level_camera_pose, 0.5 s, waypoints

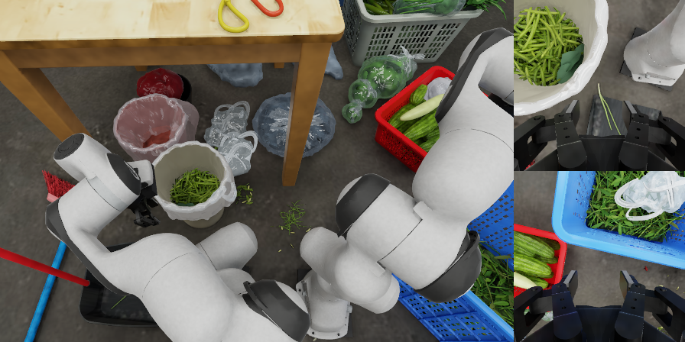R 566 682 482, 0 100 0, -60 0 -80, 49. L -294 833 324, 23 97 -4, 28 -11 -95, 50. Camera 1146, 0 88 48, 100 0 0
R641670370500600500440500420049 L427708331523597496528489405050

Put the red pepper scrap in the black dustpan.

R641670370500600500440500420050 L465705346520597488517484403050
